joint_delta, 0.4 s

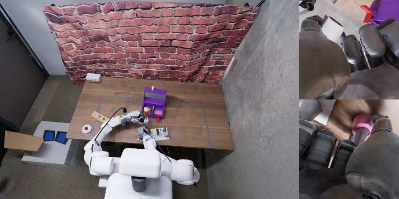R joints -49 -27 -65 -121 -82 -44 49, 379 63 16, 1 0 -100, -100 -4 -1, 34, tips -61 -143 234, -59 -187 235, -28 -144 134, -8 -148 132, 10 -153 129. L joints 34 34 41 -59 -7 -58 -24, 464 20 129, -35 -79 -50, 90 -43 6, 34, tips -68 144 219, -69 189 220, -32 146 135, -10 144 129, 6 152 117. Camera -191 -40 1440, 56 3 -83, 8 -100 2

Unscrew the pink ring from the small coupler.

R499501500498502502503466t500500500i500500500 L500500500500500500500466t500500500i500500500m500500500r500500500
